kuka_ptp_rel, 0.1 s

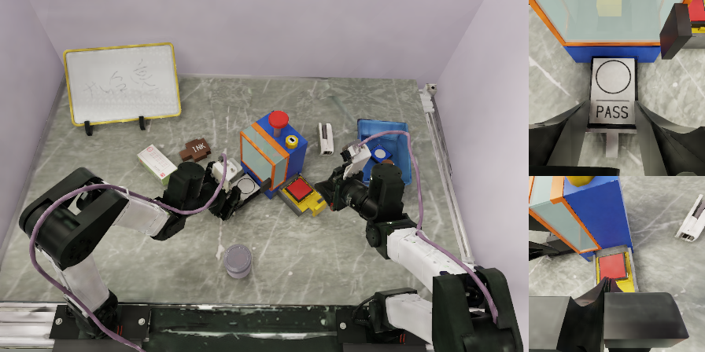R joints 9 66 20 24 -28 2, 303 -174 116, 74 59 -33, 55 -81 -21, 0. L joints -37 101 32 42 11 8, 317 36 39, 60 -68 -43, -75 -66 -2, 55. Camera -175 -14 938, 52 -3 -86, 1 -100 4

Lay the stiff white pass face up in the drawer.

L: PTP_REL {A1 -0.03, A2 0.44, A3 -0.18, A4 0.64, A5 -0.02, A6 0.04}
L: GRIP(42.7)
